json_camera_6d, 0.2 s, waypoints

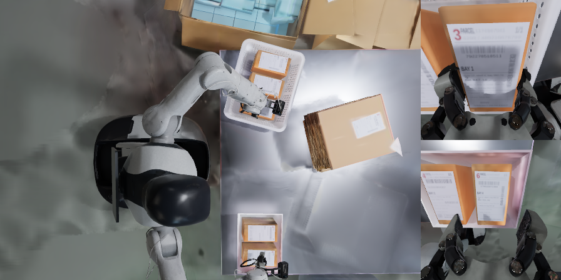R 243 576 1790, 26 -3 96, 0 100 4, 99. L 233 -160 1865, 20 3 98, -28 96 3, 90. Camera 2000, 0 3 -100
{"right": {"position": [0.243, 0.576, 1.790], "rotation": [0.966, 0.010, -0.260, 0.000, 0.999, 0.036], "gripper": 0.099}, "left": {"position": [0.233, -0.160, 1.865], "rotation": [0.938, 0.282, -0.202, -0.281, 0.959, 0.034], "gripper": 0.090}}

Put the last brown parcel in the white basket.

{"right": {"position": [0.243, 0.576, 1.790], "rotation": [0.965, 0.010, -0.260, -0.001, 0.999, 0.036], "gripper": 0.098}, "left": {"position": [0.233, -0.160, 1.865], "rotation": [0.939, 0.282, -0.196, -0.281, 0.959, 0.032], "gripper": 0.105}}
